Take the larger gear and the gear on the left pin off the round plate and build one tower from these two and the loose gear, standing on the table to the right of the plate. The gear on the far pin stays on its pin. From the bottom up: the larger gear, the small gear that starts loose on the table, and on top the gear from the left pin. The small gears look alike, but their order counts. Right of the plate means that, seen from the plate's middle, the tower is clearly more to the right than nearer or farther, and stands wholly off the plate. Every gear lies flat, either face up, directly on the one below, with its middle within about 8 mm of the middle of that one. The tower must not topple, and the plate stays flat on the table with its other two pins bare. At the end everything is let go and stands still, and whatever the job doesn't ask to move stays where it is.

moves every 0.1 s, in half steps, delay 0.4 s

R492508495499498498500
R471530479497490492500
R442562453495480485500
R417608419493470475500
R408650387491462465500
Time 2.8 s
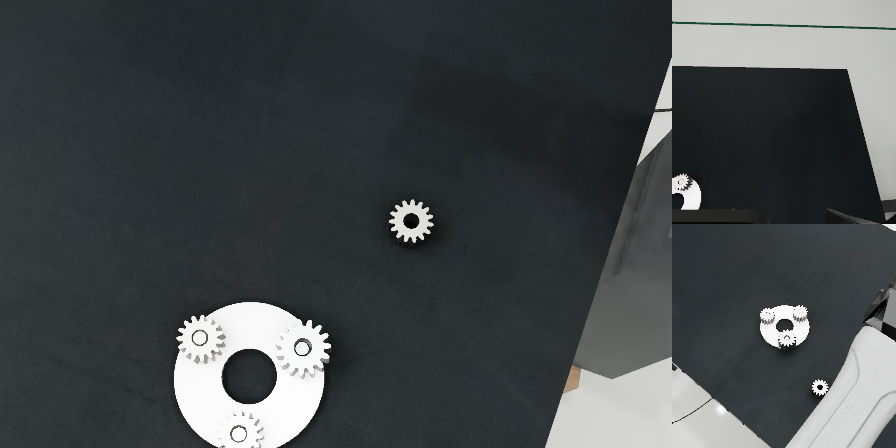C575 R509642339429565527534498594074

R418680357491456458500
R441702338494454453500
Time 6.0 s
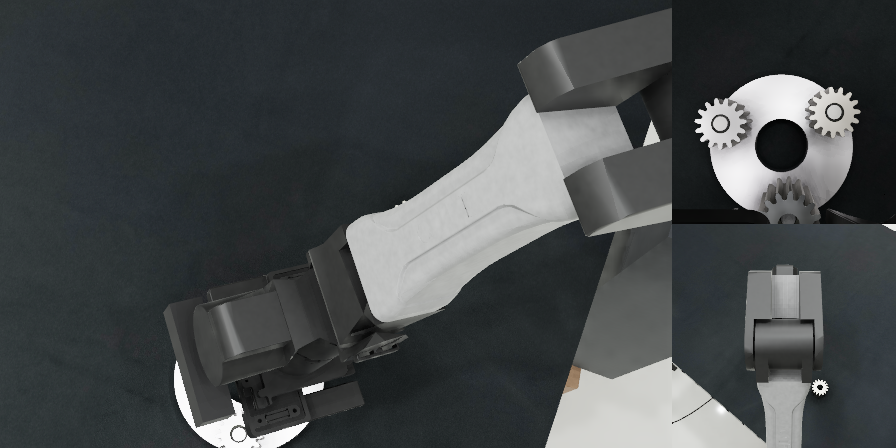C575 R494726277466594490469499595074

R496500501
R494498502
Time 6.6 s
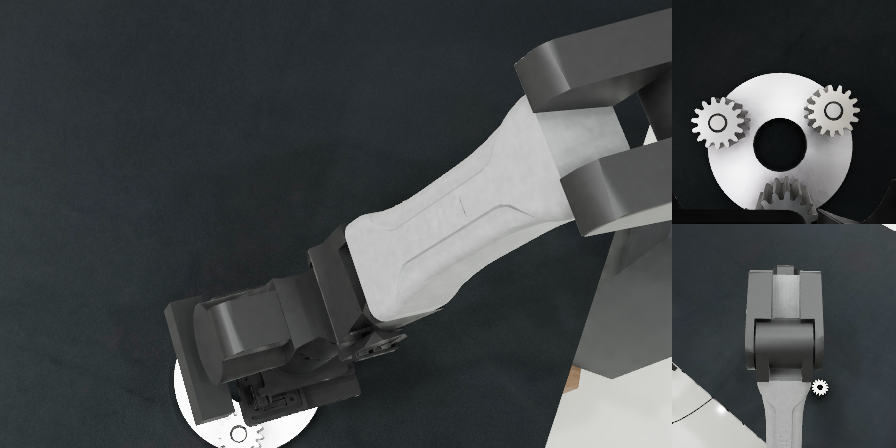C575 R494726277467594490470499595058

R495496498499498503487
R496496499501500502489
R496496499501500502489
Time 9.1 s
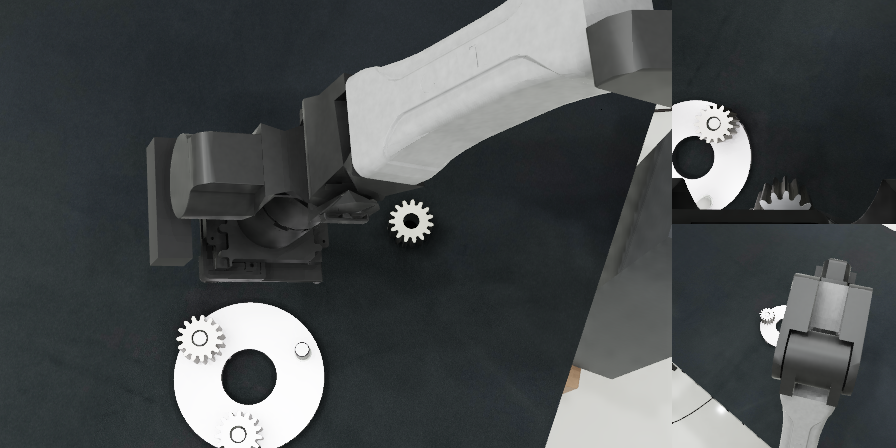C575 R489719300462592497492500600047

R510518505503500497490
R514520503
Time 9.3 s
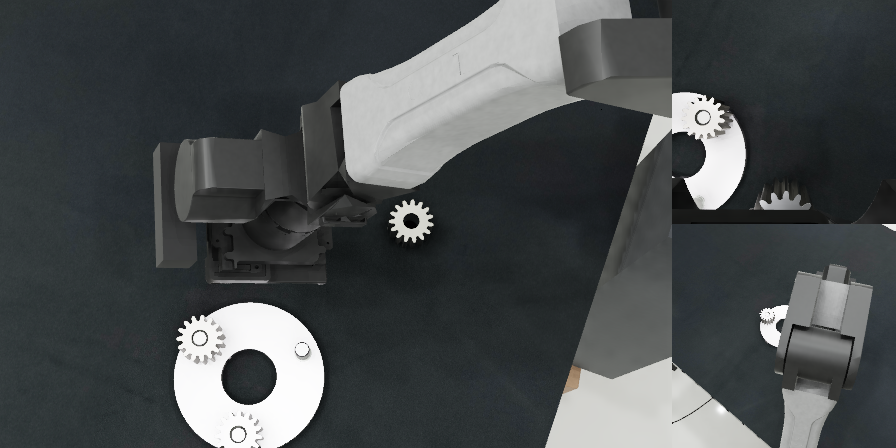C575 R489722301463593497493500600047

R512520504
R510516503
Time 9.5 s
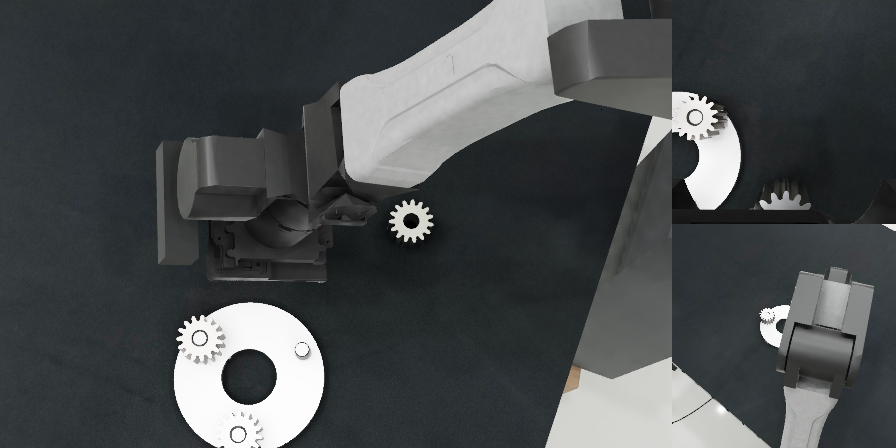C575 R489723301462593497493500600047

R510510503
R510504503
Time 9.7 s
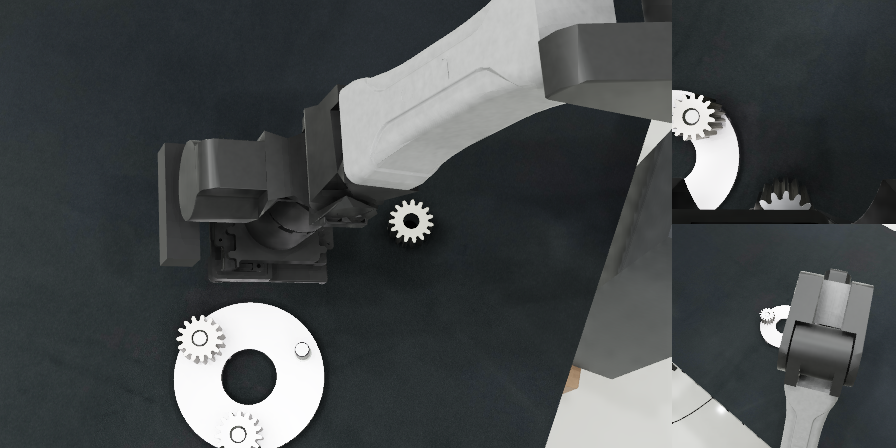C575 R490725301464593497493500600047

R510502503
R507500502
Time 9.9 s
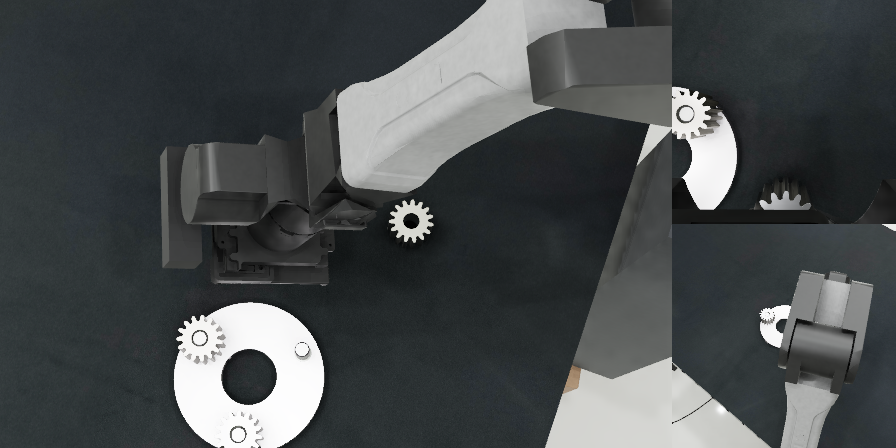C575 R490726301463593497493500600047

R507500502
R507500502
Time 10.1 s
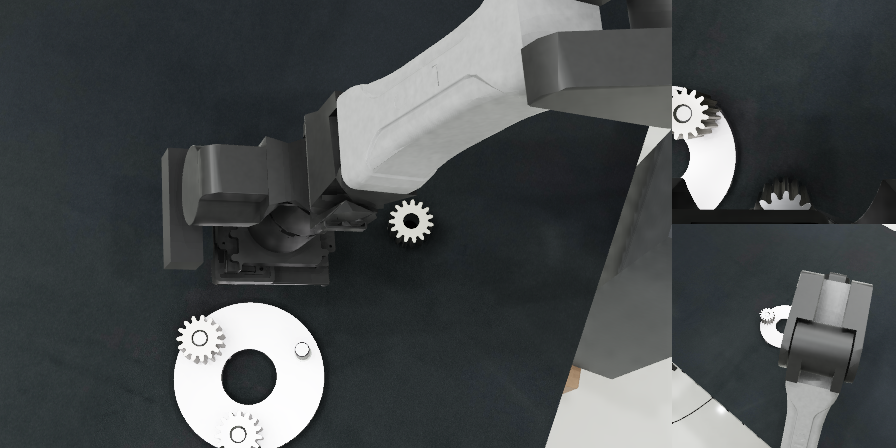C575 R490727301464593497493500600047

R504498501
hold
R496494501
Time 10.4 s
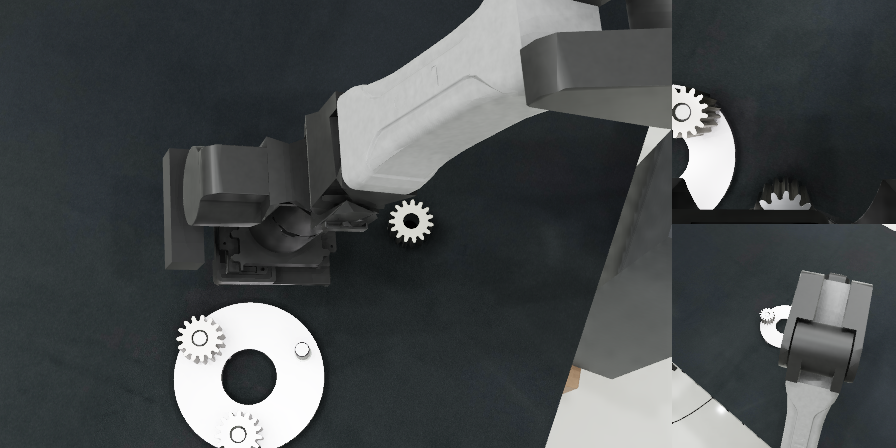C575 R491727301464593497493500600047

R496494501
R496494499
